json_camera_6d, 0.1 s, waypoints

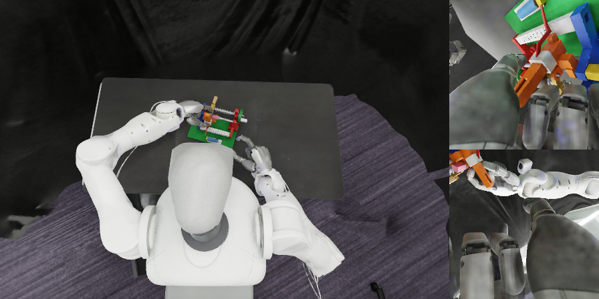R 49 -14 1127, -85 -41 33, -36 91 19, 45, tips -43 -72 199, -39 -125 198, -17 -77 100, 3 -78 93, 23 -84 83. L -74 -134 1235, 52 43 74, 24 -90 36, 34, tips -46 73 199, -44 116 198, -20 75 101, 1 77 96, 18 80 85. Camera 1240, 1 -30 -95
{"right": {"position": [0.049, -0.014, 1.127], "rotation": [0.373, -0.040, 0.927, -0.364, 0.913, 0.185], "gripper": 0.045, "thumb": [-0.043, -0.072, 0.199], "index": [-0.039, -0.125, 0.198], "middle": [-0.017, -0.077, 0.100], "ring": [0.003, -0.078, 0.093], "little": [0.023, -0.084, 0.083]}, "left": {"position": [-0.074, -0.134, 1.235], "rotation": [-0.823, 0.014, 0.567, 0.236, -0.901, 0.365], "gripper": 0.034, "thumb": [-0.046, 0.073, 0.199], "index": [-0.044, 0.116, 0.198], "middle": [-0.020, 0.075, 0.101], "ring": [0.001, 0.077, 0.096], "little": [0.018, 0.080, 0.085]}}

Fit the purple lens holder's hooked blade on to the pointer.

{"right": {"position": [0.048, -0.014, 1.127], "rotation": [0.370, -0.041, 0.928, -0.365, 0.912, 0.186], "gripper": 0.031, "thumb": [-0.040, -0.079, 0.197], "index": [-0.037, -0.118, 0.196], "middle": [-0.017, -0.077, 0.100], "ring": [0.003, -0.078, 0.093], "little": [0.023, -0.084, 0.083]}, "left": {"position": [-0.079, -0.139, 1.226], "rotation": [-0.823, 0.014, 0.567, 0.238, -0.899, 0.367], "gripper": 0.036, "thumb": [-0.046, 0.075, 0.198], "index": [-0.044, 0.116, 0.198], "middle": [-0.020, 0.075, 0.101], "ring": [0.001, 0.077, 0.096], "little": [0.018, 0.080, 0.085]}}
